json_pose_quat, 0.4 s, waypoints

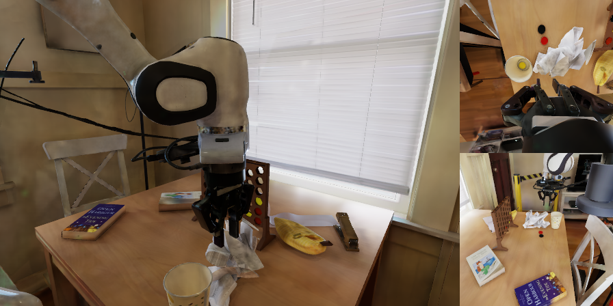R 491 -187 173, 3 0 -100, 100 -1 3, 37. Camera 181 -494 446, 70 67 -24, 70 -72 1
{"arm": {"position": [0.491, -0.187, 0.173], "rotation": [0.012, 0.712, 0.702, 0.012], "gripper": 0.037}}

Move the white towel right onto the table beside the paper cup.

{"arm": {"position": [0.374, -0.169, 0.169], "rotation": [0.046, 0.709, 0.702, 0.042]}}
